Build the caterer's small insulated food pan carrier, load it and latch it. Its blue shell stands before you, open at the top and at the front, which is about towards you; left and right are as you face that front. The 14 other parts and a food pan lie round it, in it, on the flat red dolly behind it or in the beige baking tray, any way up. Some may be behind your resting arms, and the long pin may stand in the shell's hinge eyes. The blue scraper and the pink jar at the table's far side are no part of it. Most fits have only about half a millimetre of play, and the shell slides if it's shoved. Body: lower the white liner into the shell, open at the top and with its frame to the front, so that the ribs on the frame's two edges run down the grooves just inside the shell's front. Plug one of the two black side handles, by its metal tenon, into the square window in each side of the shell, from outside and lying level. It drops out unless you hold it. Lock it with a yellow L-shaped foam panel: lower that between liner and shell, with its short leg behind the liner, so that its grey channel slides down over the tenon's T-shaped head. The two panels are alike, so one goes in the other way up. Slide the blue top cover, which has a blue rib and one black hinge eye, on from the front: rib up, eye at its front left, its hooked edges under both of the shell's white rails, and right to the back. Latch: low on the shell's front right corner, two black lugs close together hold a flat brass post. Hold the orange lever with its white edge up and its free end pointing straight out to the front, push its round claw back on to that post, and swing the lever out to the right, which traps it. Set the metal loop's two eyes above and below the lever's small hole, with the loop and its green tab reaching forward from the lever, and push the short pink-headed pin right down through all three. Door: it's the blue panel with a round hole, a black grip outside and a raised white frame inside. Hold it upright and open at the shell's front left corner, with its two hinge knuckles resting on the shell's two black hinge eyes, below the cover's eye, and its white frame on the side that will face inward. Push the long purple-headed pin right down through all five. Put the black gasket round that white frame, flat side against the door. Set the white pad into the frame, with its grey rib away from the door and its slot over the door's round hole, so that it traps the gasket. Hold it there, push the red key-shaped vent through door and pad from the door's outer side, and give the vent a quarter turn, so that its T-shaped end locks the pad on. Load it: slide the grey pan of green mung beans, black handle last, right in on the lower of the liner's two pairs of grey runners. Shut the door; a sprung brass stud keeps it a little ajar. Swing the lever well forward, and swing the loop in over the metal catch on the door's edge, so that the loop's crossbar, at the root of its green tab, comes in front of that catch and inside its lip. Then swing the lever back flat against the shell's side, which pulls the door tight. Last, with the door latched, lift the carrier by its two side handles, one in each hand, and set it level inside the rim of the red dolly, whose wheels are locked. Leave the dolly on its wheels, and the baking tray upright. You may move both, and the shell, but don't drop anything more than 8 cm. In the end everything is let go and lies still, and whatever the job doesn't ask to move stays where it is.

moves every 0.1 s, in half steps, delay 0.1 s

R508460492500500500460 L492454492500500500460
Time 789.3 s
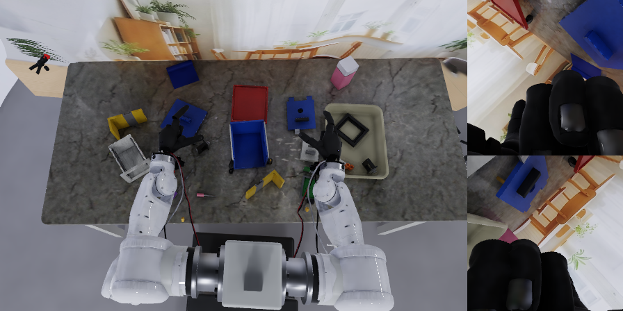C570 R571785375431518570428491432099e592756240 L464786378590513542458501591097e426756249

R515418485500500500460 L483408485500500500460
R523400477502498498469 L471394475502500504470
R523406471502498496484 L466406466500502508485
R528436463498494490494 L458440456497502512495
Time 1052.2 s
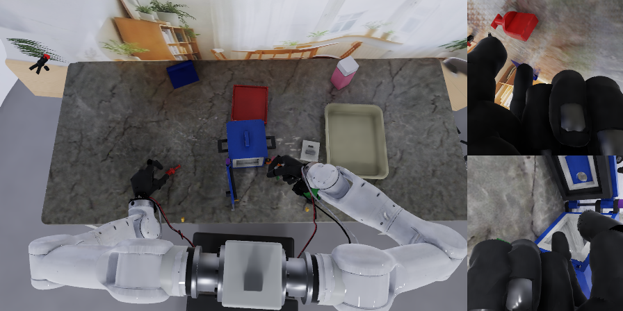C570 R533789338403523496483418445022e627723266 L436806345576534556441500581022e391722262

R530496509521478483500
R531496511521480481500
R531498513521480479500
R529500513517480479500
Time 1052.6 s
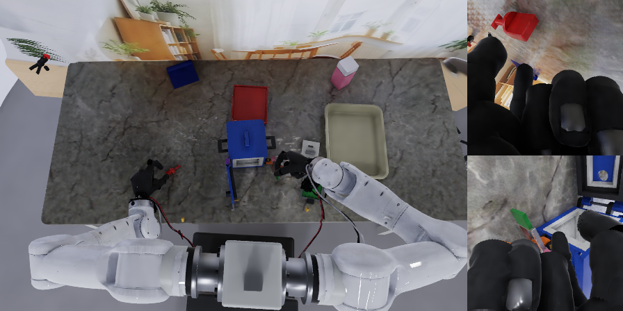C570 R539789340409538485482430431022e629719267 L436806345576534556441500581022e391722262

R527502515515482479500
R527504519515486477500
R525506517513486475500
R525510519511488473500
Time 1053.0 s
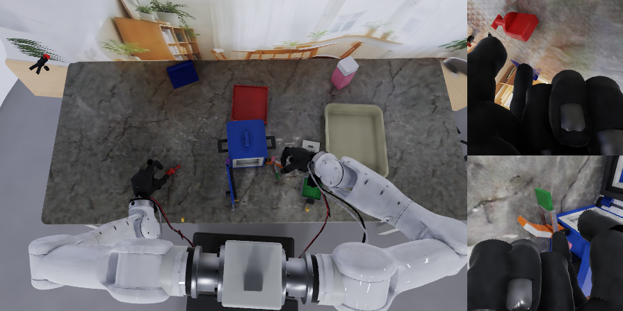C570 R545790343419555479481442421022e629717269 L437806345576534556441500581022e391722262

R523512521511488471500
R523512523511488471500
R523512523511488471500
R525512523511488471500
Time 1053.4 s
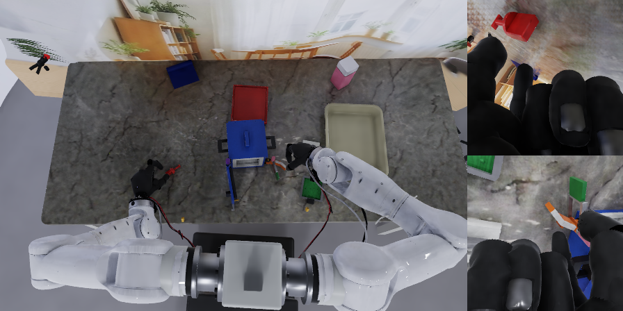C570 R550793347435572478477453415022e628716273 L437806345576534556441500581022e391722262

R523512523511488471500
R525512523511488469500
R523514521509488470500
R523514523509488472500e487510519
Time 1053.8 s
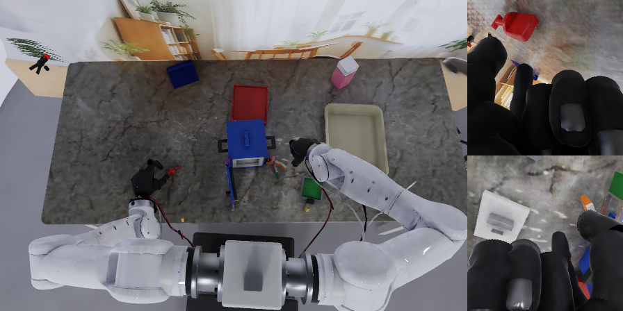C570 R556796352455587479475465410022e626716278 L437806345576534556441500581022e391722262

R525514523511488471500e487510517
R523516521511488471500
R523516519509488470500
R523514521509488470500
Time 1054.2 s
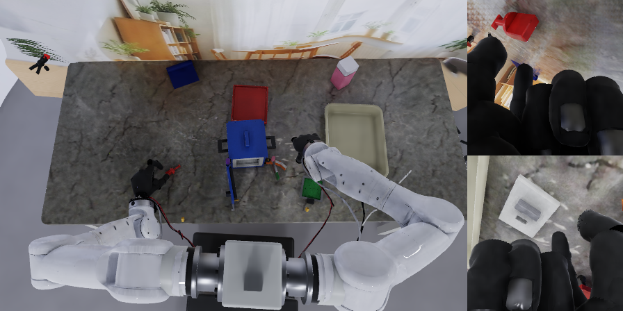C570 R562798357477596483477478405022e624718282 L437806345576534556441500581022e391722262

R523514521511488471500
R512510509505494484500
R510510508503498486500
R515508515507496480500
